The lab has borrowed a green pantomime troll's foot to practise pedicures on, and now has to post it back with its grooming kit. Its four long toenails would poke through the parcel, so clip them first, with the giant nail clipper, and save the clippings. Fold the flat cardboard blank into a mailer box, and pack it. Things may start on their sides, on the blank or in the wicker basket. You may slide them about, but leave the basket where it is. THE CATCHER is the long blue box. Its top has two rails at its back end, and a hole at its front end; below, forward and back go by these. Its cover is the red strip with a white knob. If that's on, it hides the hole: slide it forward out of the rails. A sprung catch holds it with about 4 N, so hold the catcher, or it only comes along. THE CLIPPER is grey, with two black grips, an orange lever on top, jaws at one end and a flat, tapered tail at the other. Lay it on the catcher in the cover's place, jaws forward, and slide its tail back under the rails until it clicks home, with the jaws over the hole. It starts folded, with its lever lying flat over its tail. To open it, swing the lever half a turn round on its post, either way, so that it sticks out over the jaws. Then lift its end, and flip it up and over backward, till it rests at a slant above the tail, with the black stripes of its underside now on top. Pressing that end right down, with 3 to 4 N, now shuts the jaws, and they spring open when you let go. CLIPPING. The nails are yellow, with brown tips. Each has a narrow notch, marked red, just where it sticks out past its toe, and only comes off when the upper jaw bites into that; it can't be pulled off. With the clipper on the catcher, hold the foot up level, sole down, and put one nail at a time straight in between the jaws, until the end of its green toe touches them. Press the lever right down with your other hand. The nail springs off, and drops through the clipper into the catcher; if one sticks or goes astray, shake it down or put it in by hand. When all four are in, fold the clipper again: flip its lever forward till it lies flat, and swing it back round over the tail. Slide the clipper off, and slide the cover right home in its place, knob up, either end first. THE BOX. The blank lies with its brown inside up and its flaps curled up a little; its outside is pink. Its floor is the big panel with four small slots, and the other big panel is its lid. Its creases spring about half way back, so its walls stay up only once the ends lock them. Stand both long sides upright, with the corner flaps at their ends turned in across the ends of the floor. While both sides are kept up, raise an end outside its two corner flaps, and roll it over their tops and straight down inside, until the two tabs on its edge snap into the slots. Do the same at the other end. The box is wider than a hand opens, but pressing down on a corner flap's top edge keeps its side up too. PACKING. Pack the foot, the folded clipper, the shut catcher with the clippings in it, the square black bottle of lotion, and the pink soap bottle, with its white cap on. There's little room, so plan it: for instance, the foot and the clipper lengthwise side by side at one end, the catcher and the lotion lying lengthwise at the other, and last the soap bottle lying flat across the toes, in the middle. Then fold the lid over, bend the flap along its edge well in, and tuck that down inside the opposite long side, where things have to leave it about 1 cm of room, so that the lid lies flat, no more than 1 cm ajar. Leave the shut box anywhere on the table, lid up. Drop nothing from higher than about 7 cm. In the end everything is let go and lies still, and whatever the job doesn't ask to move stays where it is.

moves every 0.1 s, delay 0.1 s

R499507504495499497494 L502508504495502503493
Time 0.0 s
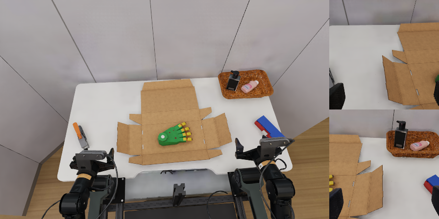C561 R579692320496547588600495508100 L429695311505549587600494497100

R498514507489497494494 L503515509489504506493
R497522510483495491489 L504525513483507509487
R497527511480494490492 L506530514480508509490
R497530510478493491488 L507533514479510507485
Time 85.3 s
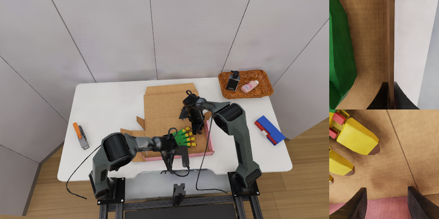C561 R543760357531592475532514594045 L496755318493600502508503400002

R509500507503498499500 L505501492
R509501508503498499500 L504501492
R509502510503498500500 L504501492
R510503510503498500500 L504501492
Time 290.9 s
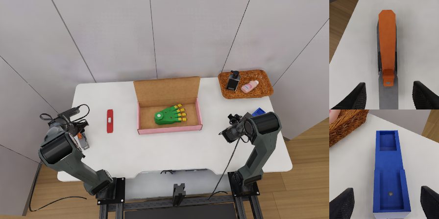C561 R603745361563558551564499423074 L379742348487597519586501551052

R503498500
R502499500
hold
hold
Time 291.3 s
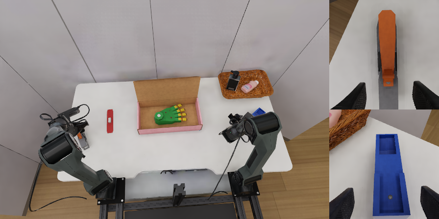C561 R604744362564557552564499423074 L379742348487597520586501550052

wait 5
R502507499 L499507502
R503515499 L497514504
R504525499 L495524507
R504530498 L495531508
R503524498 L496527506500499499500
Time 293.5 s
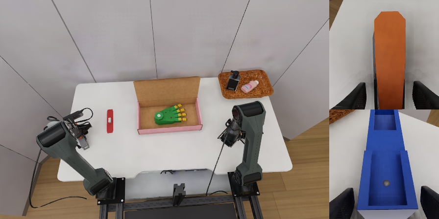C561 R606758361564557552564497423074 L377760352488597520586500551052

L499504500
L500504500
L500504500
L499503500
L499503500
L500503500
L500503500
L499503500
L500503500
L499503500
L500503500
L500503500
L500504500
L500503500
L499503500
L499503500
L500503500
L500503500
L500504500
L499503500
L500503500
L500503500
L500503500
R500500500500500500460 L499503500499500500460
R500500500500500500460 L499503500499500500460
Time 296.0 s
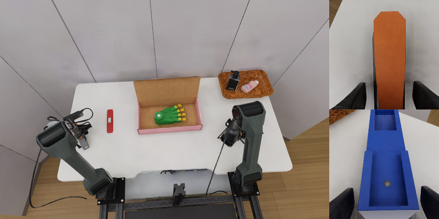C561 R606758361564557552564498423067 L377760352488597520586500551044

R500500500500500500460 L499503500499500500463
R500500500500500500460 L499503500500500500470
R500500500500499500460 L499502500500500500470
R500500500500500500460 L499502500499500500470
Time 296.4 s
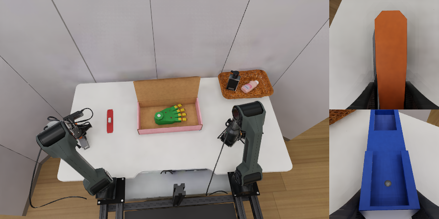C561 R606758361564557552564498423045 L377760352488597520586500551031

L499503500
L499503500
L500502500
L500502500
L500503500
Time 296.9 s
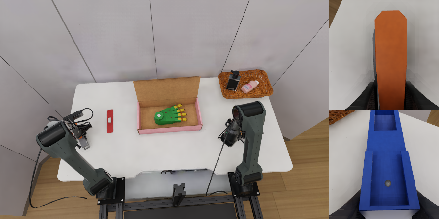C561 R606758361564557552564498423045 L377760352488597520586500552031

L500503500
L499503500
L499503500
L500502500
L499502500
L499503500
L500503500
L499502500
L499503500
L500503500
L499503500
L499502500
L500503500
L500503500
L499502500
L499502500
L500503500
L499503500
L499502500
L500502500
R498491501500498500490 L499503500
R495482502500496500490 L499503500
R488470503500491500490 L500502500
R484463502500488499490 L499503500
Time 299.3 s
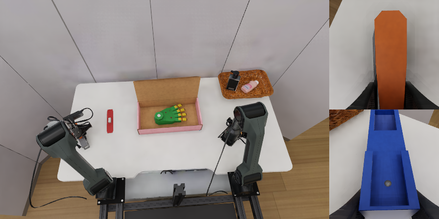C561 R605755363562557554566500425045 L377760352488597520586500552031

R487472499499490499490 L500503500
R481478498499486499490 L500502500
R474480497498482499490 L499503500
R467477498499477500490 L499503500
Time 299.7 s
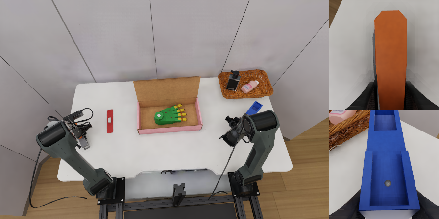C561 R600745363555557561575499434045 L377760352488597520586500552031

R463476501499474499490 L500503500
R462478500500474499490 L500493500
R463479500500474499490 L499483500
R464482498500475499490 L504472498499504500490
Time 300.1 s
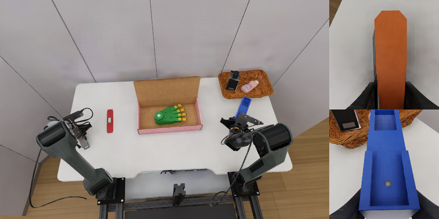C561 R589738362537557573589500455045 L377760352488597520585500552031

R464485497500474498490 L507463497500507501490
R463488495500473498490 L517469494500515501490
R462490494500473498490 L525479491499521501490
R462493492500473499490 L533488487499525500490
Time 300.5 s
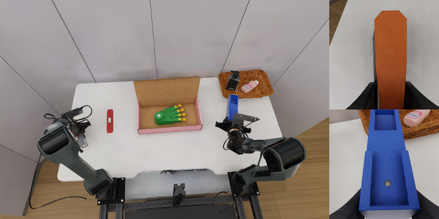C561 R578734361516557580598500480045 L380750352489597521590501543031

R463495491500473499490 L536493485498525500490
R464496490501473499490 L536493485499525500490
R465496490501474499490 L536493486499525500490
R465496489501474500490 L536493486499525500490
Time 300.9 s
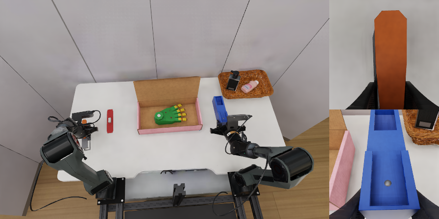C561 R566733358492558581599499510045 L391747348495597523599502516031

R465495489501475500490 L536493486499526500490
R466496488501475500490 L536493486498526500490
R466496489501475500490 L536493486498526499490
R466496489501475500490 L536493485498525499490
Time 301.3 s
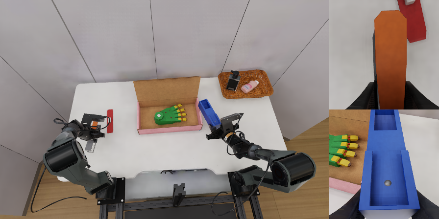C561 R555732354469558576593500538045 L403744345501597523599502486031

R466495489502475500490 L536494484498525499490
R467494491502475500490 L536494484498525499490
R466494491503475501490 L536494484498525499490
R466495490503474502490 L536493484498525500490
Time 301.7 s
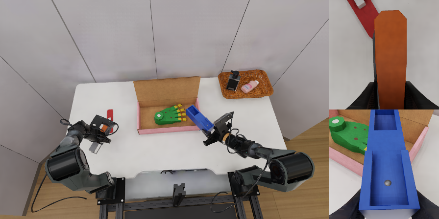C561 R545733349451559563579499562045 L414742341507597521591502458031

R466497488502474502490 L536494484498525500490
R467500486502475502490 L535494483498525500490
R469502484502475502490 L534494483498526500490
R470504482502475502490 L534494483498526500490
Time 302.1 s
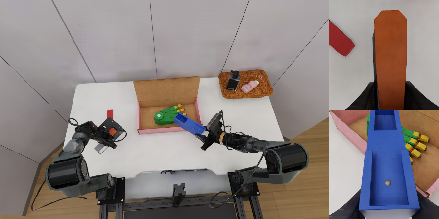C561 R535734344435559547559500581045 L426739338513597518575503434031

R470505480503474502490 L534494482498526500490
R469506479503474502490 L534494482497525500490
R469507478503474502490 L534494482497525500490
R470508479503475503490 L533494483498525500490
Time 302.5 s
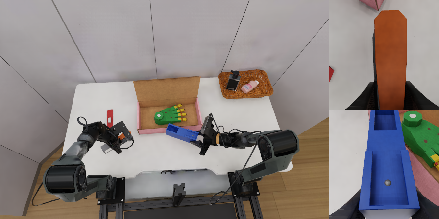C561 R527738337424559528535501594045 L438737333517598513553502415031

R472509479503475503490 L532492485499526501490
R477513481503479503490 L533492487499526501490
R481517484502482502490 L533491487499525501490
R486521488502487502490 L527493488499522501490
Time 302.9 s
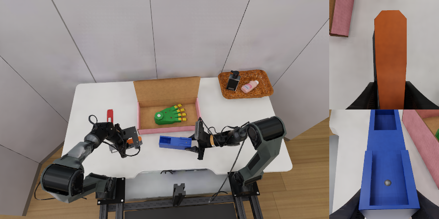C561 R519744330419558508511502599045 L449735329520598507526501404031

R489521493502491502490 L521495490498518501490
R492516496503494503490 L514497492498514501490
R493512499503497503490 L507499495498508501490
R494509500503498503490 L503500497498504501490
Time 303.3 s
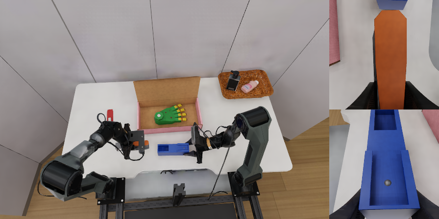C561 R517752327419559499501502600045 L457734327521598503507501400031

R494507500502498503490 L500500498
R494505501502498503490
R495503501502498503490
R495503501502499503490
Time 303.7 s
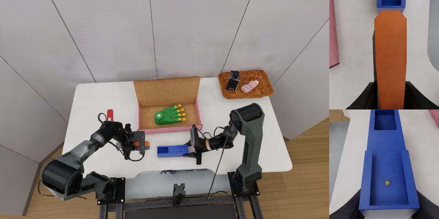C561 R517756326419559498499502600045 L457734326521598502506501400031

R496503501502499503490
R496504501502500502490
R497502502
R498501501
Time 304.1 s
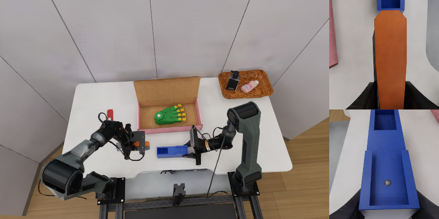C561 R516757326418557498498501600045 L457734326521598501505500400031

hold
hold
hold
L508501500
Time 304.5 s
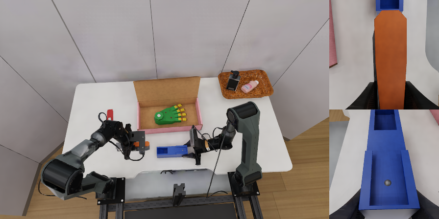C561 R516758326418557498498500600045 L457734326521598500505499400031

R499501500 L517502500
L530504500
R500501500 L538505501
R500502500 L533504503
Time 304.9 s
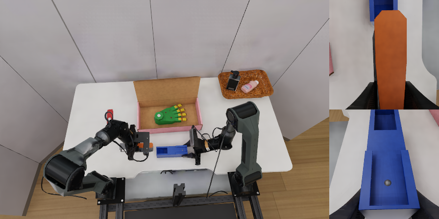C561 R516758326418557499498500600045 L463735325519598498502497400031

L535505503502498499490
L536506503
L535506503
L528510504502498499490
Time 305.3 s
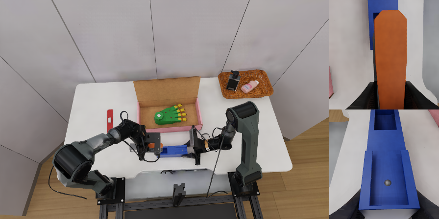C561 R515758327417556499498500600045 L474737325518598498502497400031

L521513503502498499490
L515513503502498499490
L511512504502498498490
L509510504502498498490
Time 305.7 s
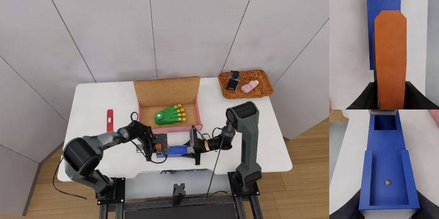C561 R515758327417556499498500600045 L480741325518598498503498400031

L507509503502499498490
L507508501
L506508500
L505506499
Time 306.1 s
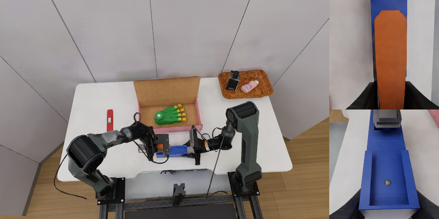C561 R515758327417556499498500600045 L482744326518598500503499400031

L505506499
L505507499
L504506499
L503503499
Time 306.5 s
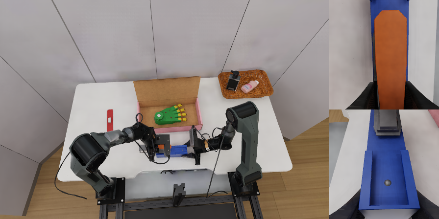C561 R515758327417556499498500600045 L483746327518598500503499400031

L502502498
L501501498
L502501499
L502501499
L502501499
L502501499
L502501499
hold
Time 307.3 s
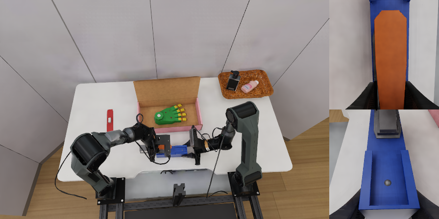C561 R515758327417556499498500600045 L483747326518598500503499400031

hold
hold
hold
hold
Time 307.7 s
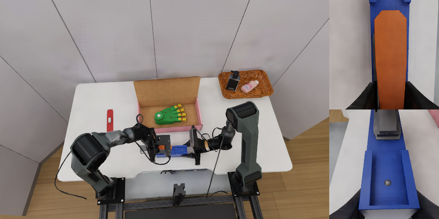C561 R515758327417556499498500600045 L483747326519598500504499400031

L503500499
L506501497500499500490
L509501498
L511501500
L511501501
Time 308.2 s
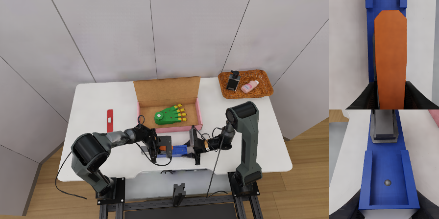C561 R515758327417556499498500600045 L485747325520598500504499400031

L511501502500500499490
L511501502
L512501502500500498490
L514502501500500497490
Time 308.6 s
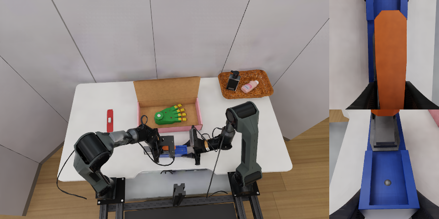C561 R515758327417556499498500600045 L488747325520598500504499400031

L516502501500500496490
L518501502
L519500502
L520500501
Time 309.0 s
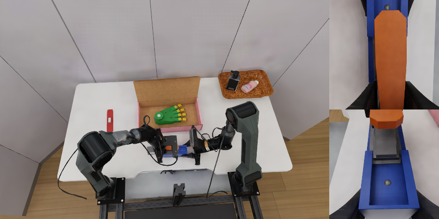C561 R515758327417556499498500600045 L493748326524597500504499400031

L520500501
L521500501
L519500501
L514500501
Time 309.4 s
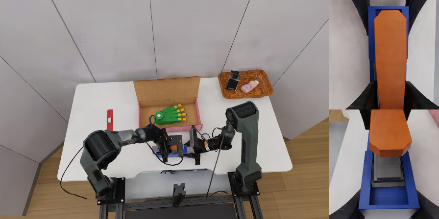C561 R515758327417556499498499600045 L499748326525597501505499400031

L511501501
L510501501
L510501501
L509501501
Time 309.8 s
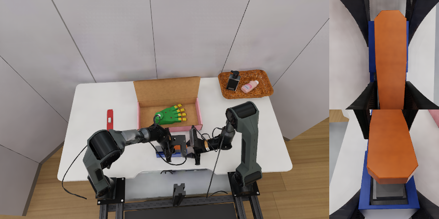C561 R515758327417556499498500600045 L503748326524597500504499400031

L509501501
L509501500
L509501500
L509501500
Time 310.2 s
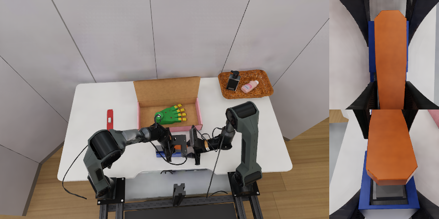C561 R515758327417556499499500600045 L503747326523597500504499400031

L506501500
L503500500
L502500500
L502500500
L502500500
L502500500
L502500500
L502500500
L502500500
L502500500
L502500500
L502500500500499499520
L502500500500499499520
L502500500500499500516
hold
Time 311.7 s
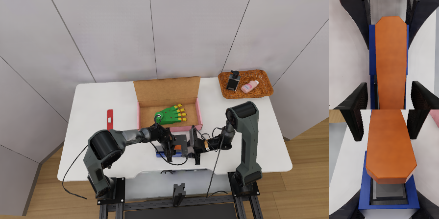C561 R515758327417556499499500600045 L504747326525597501505500400049

L498501501
L498501501
L498501501
L498493501500501501507
L498485501500501501507
